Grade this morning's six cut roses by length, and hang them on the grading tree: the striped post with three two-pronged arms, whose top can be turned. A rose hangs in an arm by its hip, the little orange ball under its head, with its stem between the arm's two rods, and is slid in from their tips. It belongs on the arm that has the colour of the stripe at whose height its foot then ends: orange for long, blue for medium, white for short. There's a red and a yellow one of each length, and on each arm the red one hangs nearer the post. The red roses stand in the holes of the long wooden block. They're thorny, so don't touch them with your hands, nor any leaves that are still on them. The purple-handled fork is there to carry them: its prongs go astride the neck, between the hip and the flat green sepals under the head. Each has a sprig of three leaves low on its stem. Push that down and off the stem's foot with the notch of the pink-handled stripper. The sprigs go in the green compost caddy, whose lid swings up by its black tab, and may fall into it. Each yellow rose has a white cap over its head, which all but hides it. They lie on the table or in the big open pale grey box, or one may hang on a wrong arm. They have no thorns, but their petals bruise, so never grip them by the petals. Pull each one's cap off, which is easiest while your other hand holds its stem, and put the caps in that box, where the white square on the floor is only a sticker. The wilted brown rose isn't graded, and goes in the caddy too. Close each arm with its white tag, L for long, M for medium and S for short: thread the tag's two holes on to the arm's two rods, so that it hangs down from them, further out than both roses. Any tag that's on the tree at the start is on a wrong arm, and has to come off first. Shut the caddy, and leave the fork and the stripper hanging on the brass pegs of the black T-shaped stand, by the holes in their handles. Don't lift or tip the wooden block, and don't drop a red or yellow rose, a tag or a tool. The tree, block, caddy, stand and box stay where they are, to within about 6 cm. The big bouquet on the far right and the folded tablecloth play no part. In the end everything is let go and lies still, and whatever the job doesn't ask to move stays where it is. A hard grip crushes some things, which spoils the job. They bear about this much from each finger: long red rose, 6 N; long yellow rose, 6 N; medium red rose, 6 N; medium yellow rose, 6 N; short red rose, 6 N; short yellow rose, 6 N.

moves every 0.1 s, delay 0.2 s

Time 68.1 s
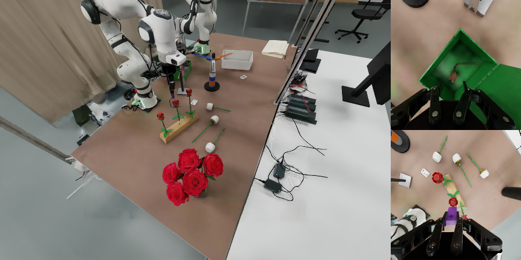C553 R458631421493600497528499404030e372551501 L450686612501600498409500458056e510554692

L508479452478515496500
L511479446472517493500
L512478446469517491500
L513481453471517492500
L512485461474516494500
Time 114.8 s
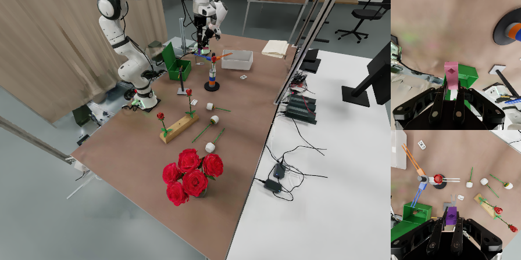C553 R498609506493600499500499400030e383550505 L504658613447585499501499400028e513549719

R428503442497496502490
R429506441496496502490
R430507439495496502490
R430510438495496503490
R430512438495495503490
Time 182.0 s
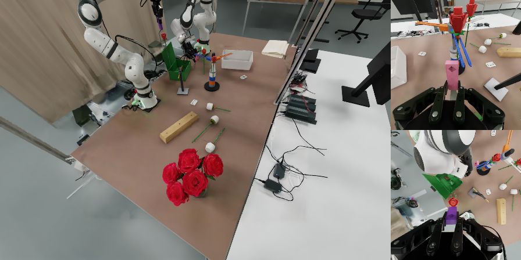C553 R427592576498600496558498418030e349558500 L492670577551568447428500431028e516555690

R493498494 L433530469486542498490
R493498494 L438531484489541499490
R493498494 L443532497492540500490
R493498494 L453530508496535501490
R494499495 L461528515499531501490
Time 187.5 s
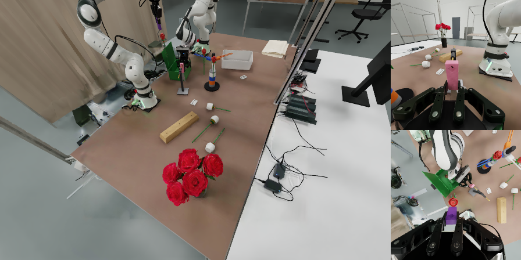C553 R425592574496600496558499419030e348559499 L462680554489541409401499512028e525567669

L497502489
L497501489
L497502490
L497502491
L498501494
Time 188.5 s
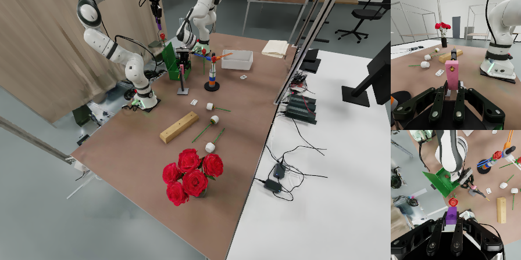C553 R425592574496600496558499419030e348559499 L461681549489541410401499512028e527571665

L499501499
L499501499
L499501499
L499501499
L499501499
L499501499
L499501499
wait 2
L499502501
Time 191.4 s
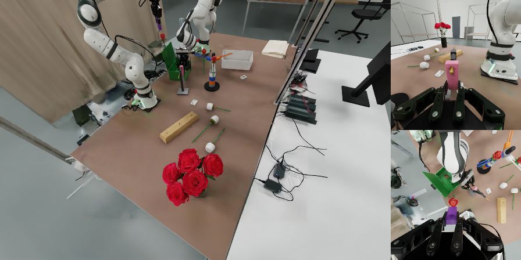C553 R425592574496600496558499419030e348559499 L461681546489541410401500512031e527572663

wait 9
L501499505
L501497509
L502494515
L503491520
L505486528
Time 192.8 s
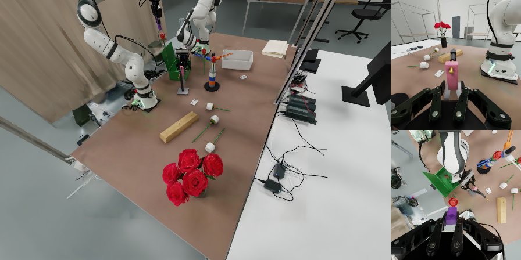C553 R425592574496600496558499419030e348559499 L461681547489542410401500512046e527572663

L508481534
L511476538
L514474540
L515476535499497501500
L516479530499496501500
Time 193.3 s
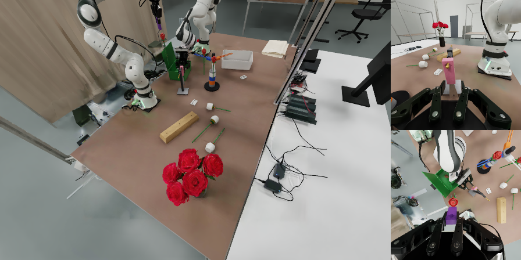C553 R425592574496600496558499419030e348559499 L459680553487542410401500514046e526569666

L515484522499496501500
L514488517499496501500e498485521
L512491513500496501500
L512492511500496501500
L512493510499497501500
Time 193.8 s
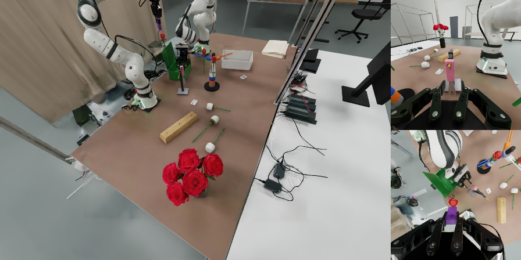C553 R425592574496600496558499419030e348559499 L460676559487542410401501514046e525564673

L511493510
L510493510
L510493510
L509492509
L509492509
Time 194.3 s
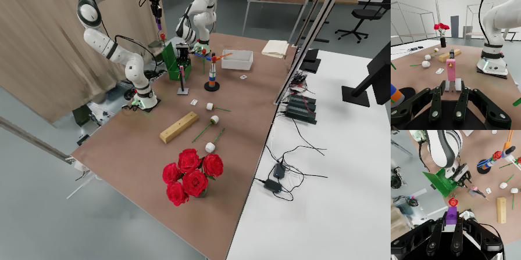C553 R425592574496600496558499419030e348559499 L461677559488542410401500514046e525564673

L509492509
L509492509
L509492509
L509492508
L507492506
L504493504
L502495502
hold
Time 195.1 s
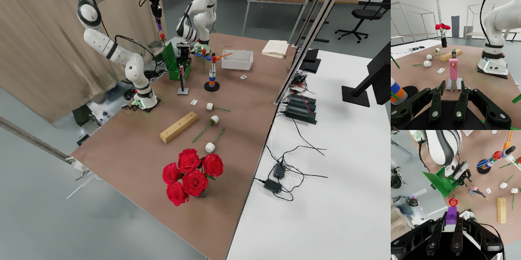C553 R425592574496600496558499419030e348559499 L463675561488542410401500513046e525563675

hold
L499502498
L499503497
L499503497
L498503497
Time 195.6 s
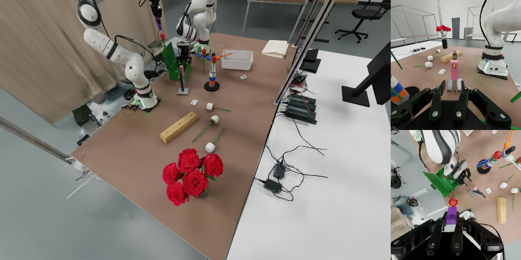C553 R425592574496600496558499419030e348559499 L463674562489541409401500512046e524561678

L498503498
L498503498
L498497495502500498500
L498491492503501496500
L497477486506504491500
L496465480508508486500
L497452474510511482500
L500446471510513479500
L502448472510514479500
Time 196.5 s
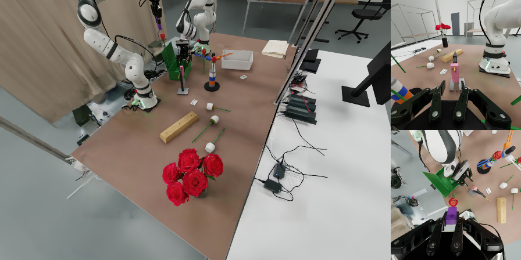C553 R425592574496600496558499419030e348559499 L464669560492547412401508513046e523559681

L501453475510515480500
L502462479509515482500
L502470482509515483500
L501481485506512488500
L503481486506513487500
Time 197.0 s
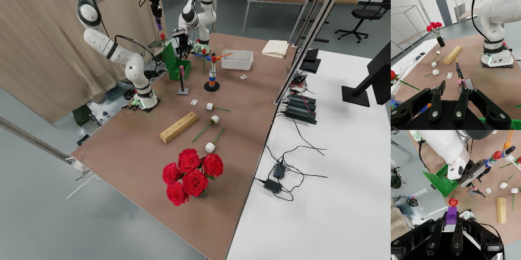C553 R425592574496600496558499419030e348559499 L467650553495560420408529527046e520555688

L505480486507513486500
L509476485508514484500
L510480487506512487500
L514478487506513485500
L519475487509515482500
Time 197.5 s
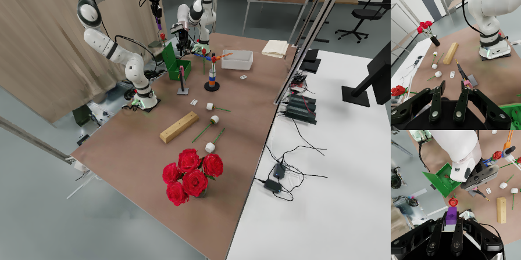C553 R425592574496600496558499419030e348559499 L468641551496569427418539541046e519554691

L524470486512518479500
L532464485514521476500
L527469486512519481500
L532466486514522480500
L543467487519527480500
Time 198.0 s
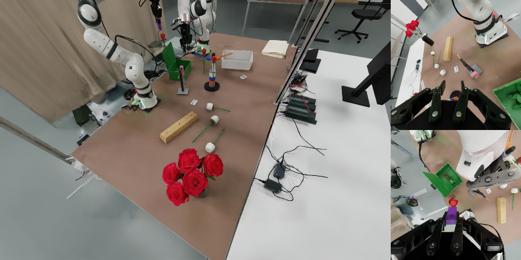C553 R425592574496600496558499419030e348559499 L476633550502579438437549560046e518553696

L538473488517524485500
L549469486521530485500
L559476486525537488500
L569481485530543491500
L570491479530544499500
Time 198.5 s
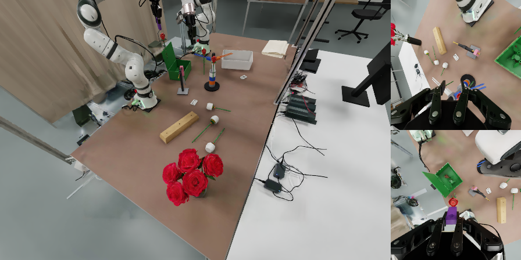C553 R425592574496600496558499419030e348559499 L492621552512589456472545584046e519553695

L569503474528542505500
L560516471524537509500
L556525471521533510500
L547529472516527508500
L539530474513522506500
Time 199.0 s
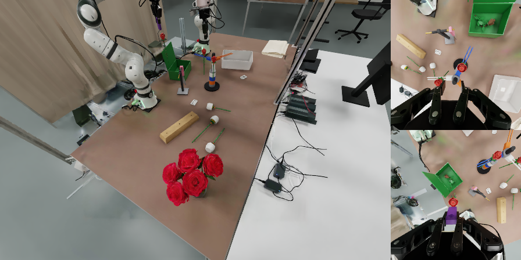C553 R425592574496600496558499419030e348559499 L516615553508599486520513597046e531560682

L529527476509516505500
L523524479506512504500
L519520481504508503500
L517518483503506502500
L517517484502505501500
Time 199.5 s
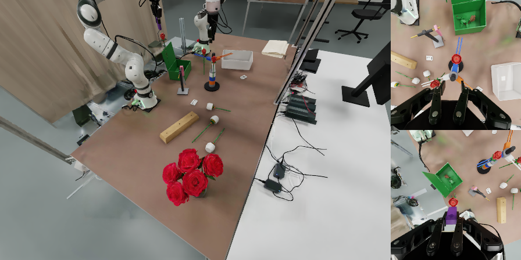C553 R425592574496600496558499419030e348559499 L525619551501600498539501592046e538570669

L516518484501504501500
L517519484501504501500
L517520484502504501500
L517520484502503501500
L517520484502503501500
L517520484501503501500
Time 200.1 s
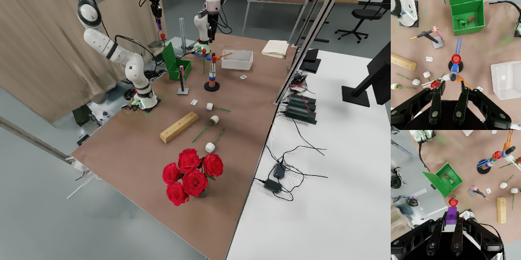C553 R425592574496600496558499419030e348559499 L525619550501600499541500591046e538571668

L517520484501503501500
L518520484501503501500
L518520484501503501500
L518520484501503501500
L518520484501503501500
L518520484501503501500
L514519484501503502500
L509517486501502503500
L505512490501500503500
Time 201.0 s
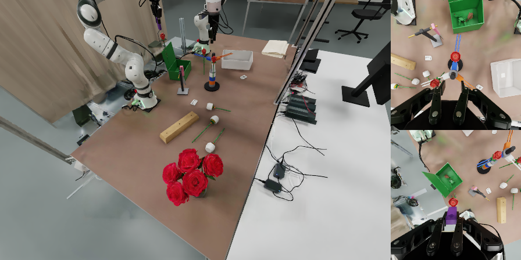C553 R425592574496600496558499419030e348559499 L527620549503600499543500590046e538572667

L503508493
L503505496
L504504497
L504504498
L505505498
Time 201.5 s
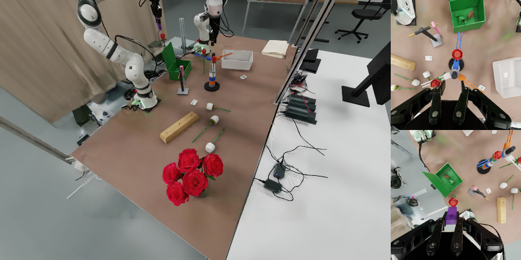C553 R425592574496600496558499419030e348559499 L528623547501600499544500590046e539574664

L505505498
L505505498
L504505498
L504505498
L504505498
L504505498
L505505498
L504505497
L502505497
L501504498
L500502498
L501502499
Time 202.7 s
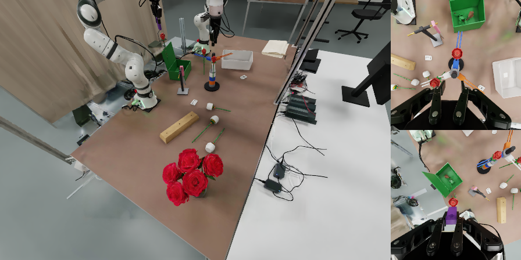C553 R425592574496600496558499419030e348559499 L529623547500600500543500590046e539575664

L501501499
L501502499
L501502499
L501507499
L501513499
L500526499500501501500
L500538499
L500542499
L501540500
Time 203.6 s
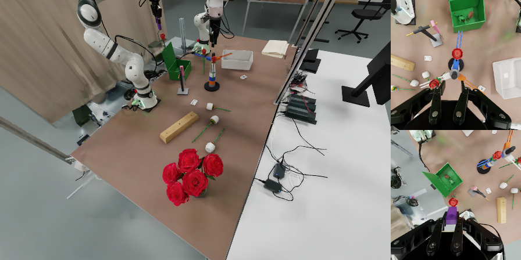C553 R425592574496600496558499419030e348559499 L529626546500600501543499590046e540575663

L501533502
L500526502
L500523502
L499522502
L499520502
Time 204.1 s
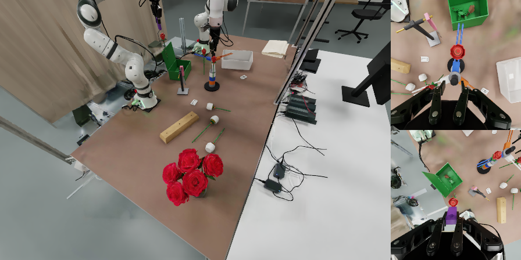C553 R425592574496600496558499419030e348559499 L529638546500600502545499589046e542576664

L499519502
L499514502499498501480
L499510502499498501480
L499507501498498501481e502495506
L499506501498498501500e501494506
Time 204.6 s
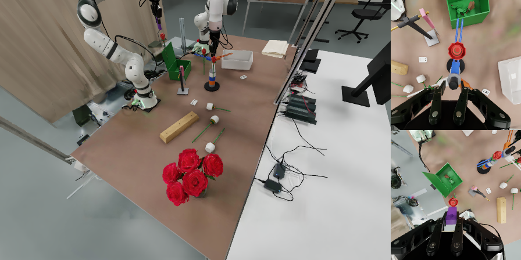C553 R425592574496600496558499419030e348559499 L529643546500600502546498589036e544576664

L499506501498498501500
L499506501498498501500
L499506501498498501500
L499506501498498501500
L499506501498498501500
L499506501498498501500
L499506501498498501500
L499506501498498501500
L499506501498498501500
L499506501498498501500
L499506501498498501500
L499506501498498501500
L499506501498498501500
L499506501498498501500
L499506501498498501500
L499506501498498501500
L499506501498498501500
L499506501498498501500
L499506501498498501500
L499506501498498501500
L499506501498498501500
L499506501498498501500
L499506501498498501500
L499506501498498501500
L499506501498498501472
L499506501498498501472
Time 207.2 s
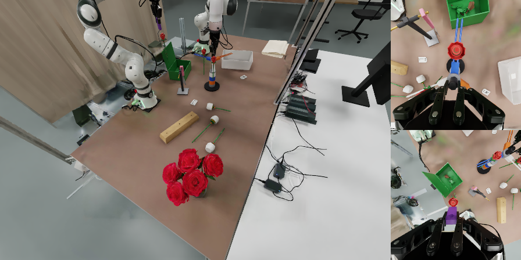C553 R425592574496600496558499419030e348559499 L529643546500600502546498589028e544576664

L499506501498498501472
L499506501498498501490
L499506501498498501490
L499506501498498501490
L499506501498498501490
L499506501498498501490
L499506501498498501490
L499506501498495501490
L499506501498492501490
L499506501498483500490
L499506501498474500490
L499506501498466500490
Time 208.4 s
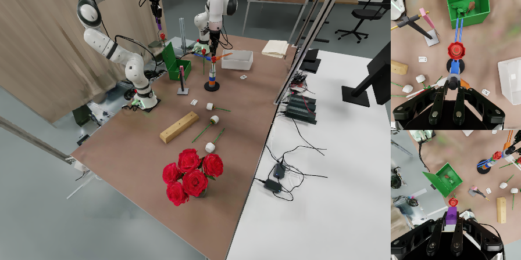C553 R425592574496600496558499419030e348559499 L529643546500600502544498590028e543576664

L500506501498461500490
L501506501498458500490
L501506501498457501490
L502506501498456501490
L502506501498456501490
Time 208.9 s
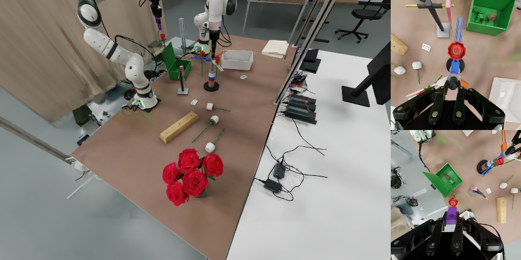C553 R425592574496600496558499419030e348559499 L528643546501600502505498600028e542576664

L502506500498456501490
L502506500498456501490
L502506500498455500490
L503506500498455501490
L503505499497456501490
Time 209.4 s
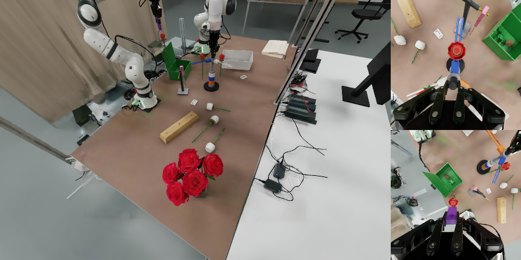C553 R425592574496600496558499419030e348559499 L528643546501600502454498589028e540575664

L503505499497456501490
L504505499497456501490
L504505499497455501490
L504505499497455501490
L504505499497456501490
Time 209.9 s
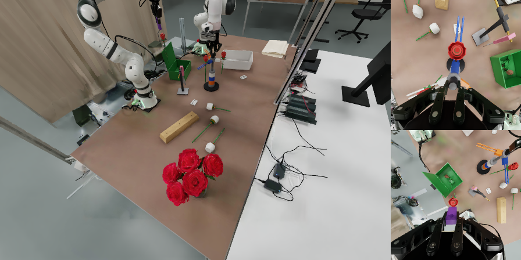C553 R425592574496600496558499419030e348559499 L528643547501600502416499554028e537574664

L504505499497460500490
L504505499497464501490
L504505499497472501490
L504505499497478501490
L505505499497485501490
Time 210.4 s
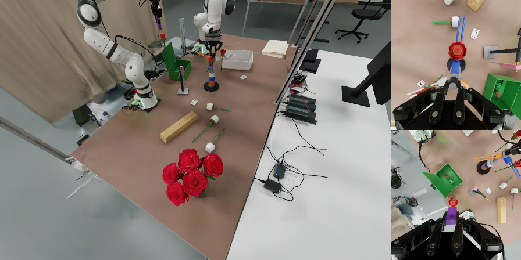C553 R425592574496600496558499419030e348559499 L528643547501600502401501510028e536573664

L505505499497490501490
L505505499497493501490
L505505499497493502490
L505505499497494502490
L504505499498494501490
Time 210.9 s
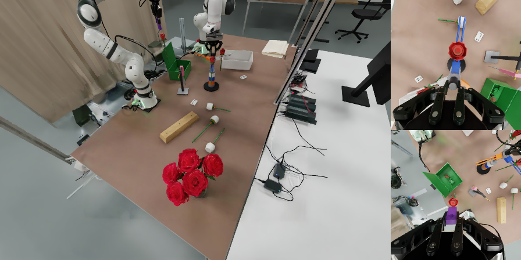C553 R425592574496600496558499419030e348559499 L528643547501600502400501500028e535573664

L504505499498494501490
L504505499498494501490
L504505499498494501490
L504505499498494502490
L504505499498494502490
L504505499498494502490
L504505499498494502518
L504505499498494502518
L504505499498494502518
L504505499498494502511
L500505502499496502500
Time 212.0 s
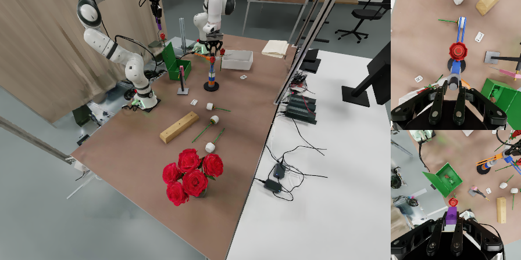C553 R425592574496600496558499419030e348559499 L529643546501600502400501498040e535573664

L498503504
L496501505
L496500505
L496499505
L496499505
